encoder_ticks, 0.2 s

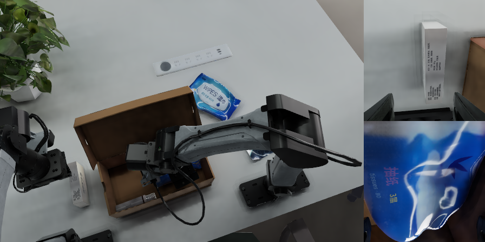R joints 69 99 65 -59 18 -28, 153 -44 64, 26 -16 -95, 96 14 24, 98. L joints -2 71 56 -75 4 -1, 186 272 130, -1 -7 -100, -1 -100 7, 56. Camera -75 21 827, 40 -13 -91, -32 -95 0
2829,3179,2785,1379,2253,1729,98,2029,2859,2690,1193,2094,2032,56

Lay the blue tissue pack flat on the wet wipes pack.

2830,3191,2723,1433,2284,1733,98,2029,2859,2690,1193,2094,2032,56
